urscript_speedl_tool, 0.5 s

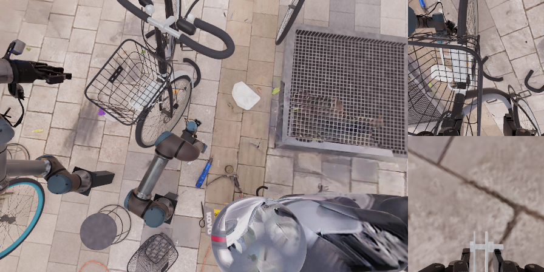R -98 1782 268, 0 100 -1, -33 1 94, 29. L -553 741 348, 44 83 35, -80 19 56, 48. Camera 1812, 0 99 13, 100 0 0

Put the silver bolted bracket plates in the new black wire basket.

speedl(in_tool([0.000, 0.000, -0.002, 0.00, 0.00, 0.00]), a=5) # right
rq_move(254) # right
speedl(in_tool([0.000, 0.000, 0.000, 0.00, 0.00, 0.00]), a=5) # left
rq_move(115) # left
